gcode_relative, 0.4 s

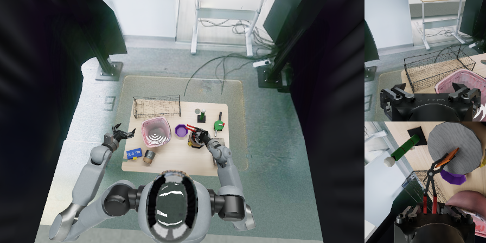R 445 -87 215, 66 54 -53, -75 40 -53, 28. L 429 345 267, 79 -21 -57, -27 -96 -1, 102. Camera 13 -20 1427, 37 1 -93, 5 -100 1

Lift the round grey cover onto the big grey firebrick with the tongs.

T1 G91 G1 X-31.3 Y-78.9 Z-6.8 A0.6 B1.8 C-2.2 S0.0
